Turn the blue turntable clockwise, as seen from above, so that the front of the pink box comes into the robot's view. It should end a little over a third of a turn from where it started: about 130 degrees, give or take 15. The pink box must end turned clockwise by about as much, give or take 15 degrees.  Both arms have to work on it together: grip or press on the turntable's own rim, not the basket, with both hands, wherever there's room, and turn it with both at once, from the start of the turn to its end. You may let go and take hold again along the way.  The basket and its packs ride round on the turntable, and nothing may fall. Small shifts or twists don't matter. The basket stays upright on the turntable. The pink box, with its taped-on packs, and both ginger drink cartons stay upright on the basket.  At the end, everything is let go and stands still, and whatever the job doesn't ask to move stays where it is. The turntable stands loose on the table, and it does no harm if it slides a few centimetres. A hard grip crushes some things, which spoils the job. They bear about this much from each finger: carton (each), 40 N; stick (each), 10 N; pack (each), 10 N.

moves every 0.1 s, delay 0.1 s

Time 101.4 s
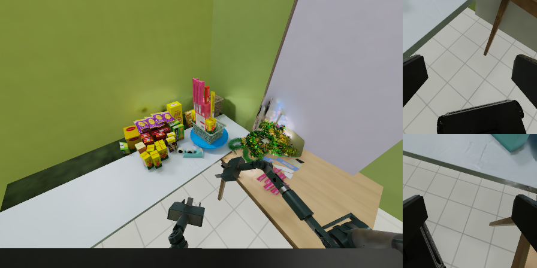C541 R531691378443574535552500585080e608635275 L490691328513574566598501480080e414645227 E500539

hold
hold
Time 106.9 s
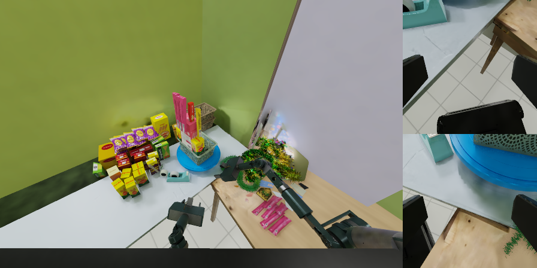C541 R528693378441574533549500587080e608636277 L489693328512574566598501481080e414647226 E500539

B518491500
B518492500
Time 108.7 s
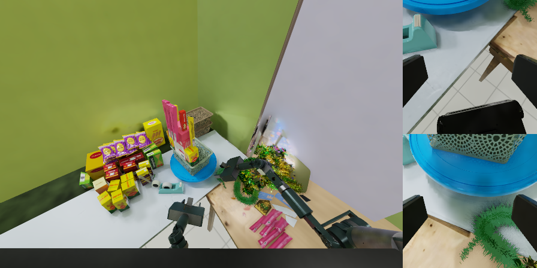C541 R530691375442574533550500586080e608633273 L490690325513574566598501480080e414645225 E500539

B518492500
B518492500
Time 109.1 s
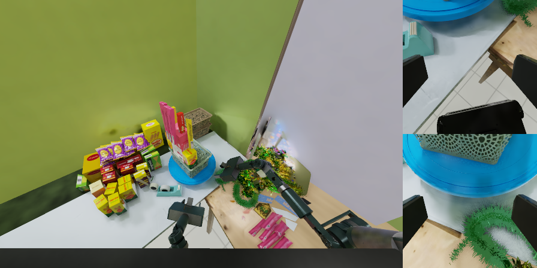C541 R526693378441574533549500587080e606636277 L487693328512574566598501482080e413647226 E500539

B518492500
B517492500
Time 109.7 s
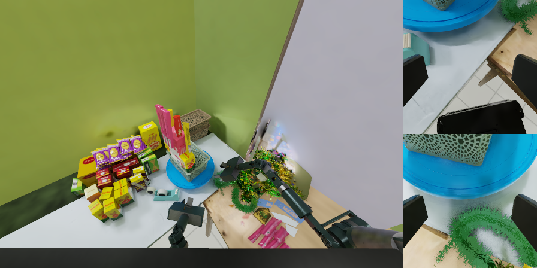C541 R532694375442574533550500587080e611636274 L493693326513574566598501481080e417648225 E500539

B518492500
B518492500
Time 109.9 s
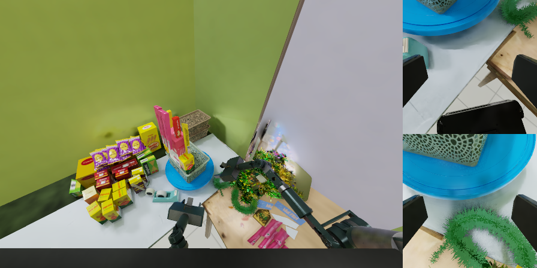C541 R528693378442574533550500587080e606635276 L488692329513574566598501480080e412647228 E500539

B518492500
B518492500
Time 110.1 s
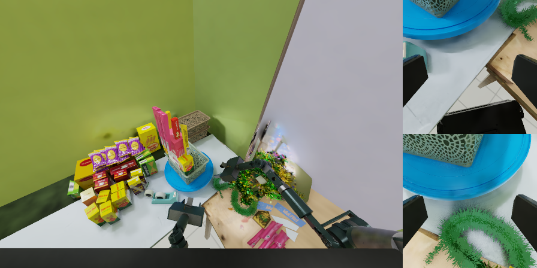C540 R532694383442574533550500587080e610637281 L492694333513574566598501481080e416648232 E500539

B518492500
B518491500
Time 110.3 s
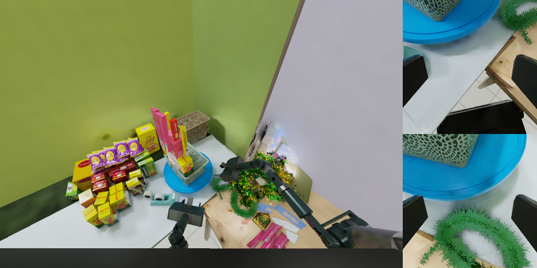C541 R529692378442574533550500586080e607634276 L489691329513574566598501480080e413645228 E500539

B518491500
B518491500
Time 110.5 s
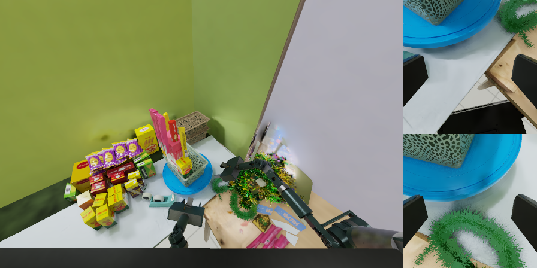C541 R529694380442574533550500587080e607637278 L489694330513574566598501481080e413648229 E500539

B518492500
B518492500
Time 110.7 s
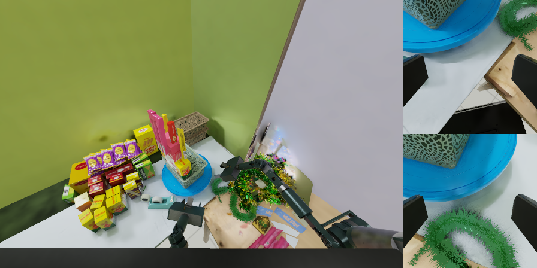C541 R529693378442574533549500587080e609635277 L490692329512574566598501481080e415646227 E500539

B518492500
B518492500
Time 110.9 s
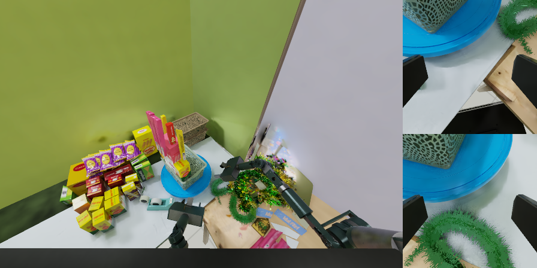C541 R528693379442574533550500587080e607635278 L488692329512574566598501481080e413646228 E500539

B513494500
B508496500
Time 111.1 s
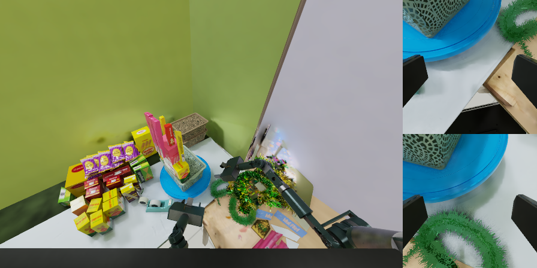C541 R524693377442574533550500587080e603635276 L485692328513574566598501481080e409647226 E500539

hold
hold
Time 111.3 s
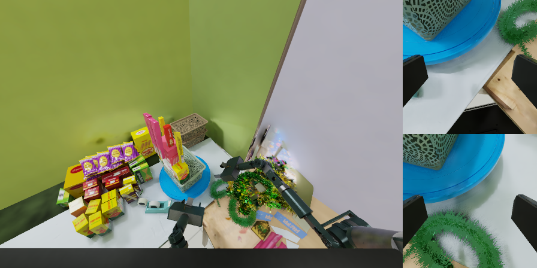C541 R533694379441574533549500587080e613636278 L494693329512574566598501481080e419647227 E500539

hold
hold
R494500500500500500460 L498501505500500499460
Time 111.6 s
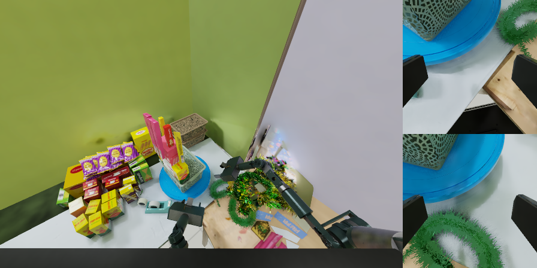C541 R533694379441574533549500587080e613636278 L494693329512574566598501481080e419647227 E500539

R489501500500500500460 L497502511501500499460
R487501500500500500460 L495502513501500500460
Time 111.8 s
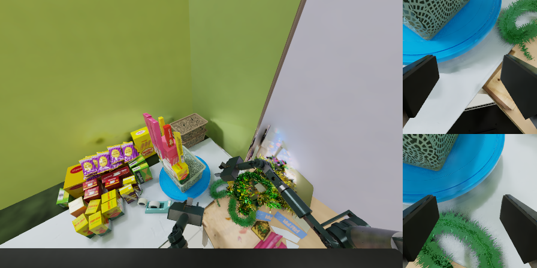C541 R532694379441574533549501587051e612636278 L494694330513574566598500481051e419647228 E500539

R487501500500500500460 L496501513500500501460
R487502501500500500474 L496502513500500501473
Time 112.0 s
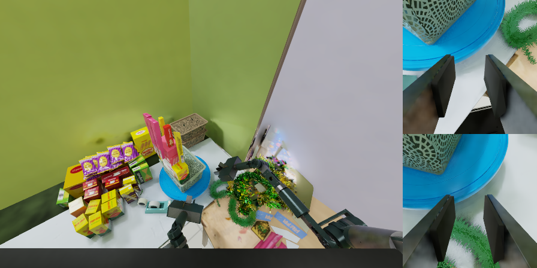C541 R529694379441574533549500587016e610636279 L493694333513574566598500482017e418648229 E500539

R487504501500500500494 L496503513500500500493
R487504500 L496504513
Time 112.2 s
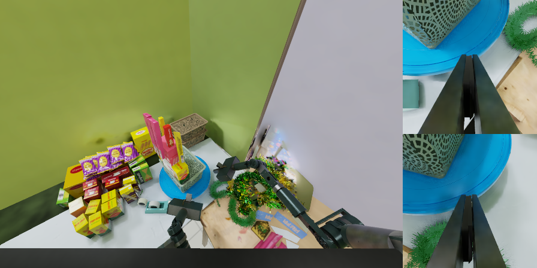C541 R527695379442574533549500587000e608636279 L492695335512574566598500482000e418648231 E500539

R488504500 L496504513
R493502500 L498502508
